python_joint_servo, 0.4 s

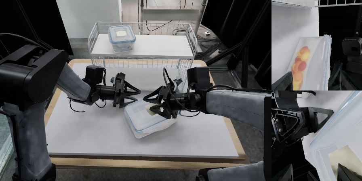R joints 3 79 33 -9 -54 41, 274 -77 100, 29 83 -47, -16 -44 -88, 54. L joints -15 118 49 34 70 -54, 340 -23 60, 3 -98 -20, -2 -20 98, 58. Camera -72 -27 565, 66 1 -75, 1 -100 0
right.servo_j([0.060, 1.377, 0.580, -0.154, -0.949, 0.724])
right.gripper.move(0.054)
left.servo_j([-0.255, 2.060, 0.850, 0.585, 1.216, -0.945])
left.gripper.move(0.058)

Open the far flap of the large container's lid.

right.servo_j([0.069, 1.399, 0.541, -0.175, -0.880, 0.727])
left.servo_j([-0.255, 2.055, 0.822, 0.581, 1.209, -0.957])
left.gripper.move(0.059)
